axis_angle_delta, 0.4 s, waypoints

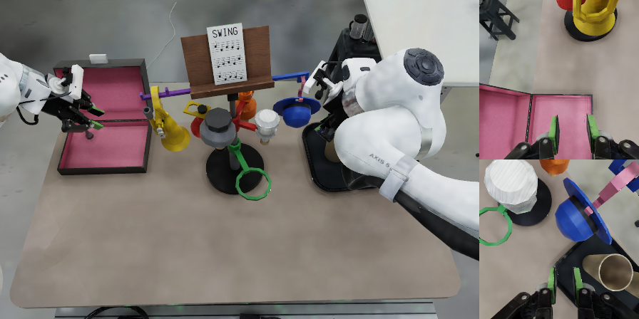R 533 -214 290, 37 23 -90, 79 -59 17, 24. L 606 366 243, 17 -55 -82, -98 -9 -15, 37. Camera -1 -8 982, 54 0 -84, -2 -100 -1

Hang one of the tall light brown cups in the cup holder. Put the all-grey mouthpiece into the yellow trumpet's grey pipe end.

right position: 3.7 -8.3 -4.7; rotation: -0.19 0.29 0.94 27.3; gripper: 2.5
left position: 5.6 7.5 -4.2; rotation: 0.82 0.54 -0.19 7.2; gripper: 3.6
